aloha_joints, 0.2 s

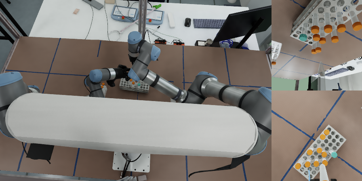R joints 42 -20 86 -119 118 113, 519 23 321, 0 0 -100, -82 -57 0, 21. L joints -35 -119 -101 -147 -95 -204, 507 42 274, 47 -69 -55, 83 56 0, 36. Camera -151 -27 1394, 42 3 -91, 7 -100 0
[-0.604, -2.085, -1.761, -2.573, -1.658, -3.564, 0.41, 0.727, -0.357, 1.505, -2.076, 2.053, 1.973, 0.24]

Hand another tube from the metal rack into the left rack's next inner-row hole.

[-0.624, -2.120, -1.771, -2.527, -1.683, -3.573, 0.41, 0.727, -0.357, 1.505, -2.076, 2.053, 1.974, 0.00]
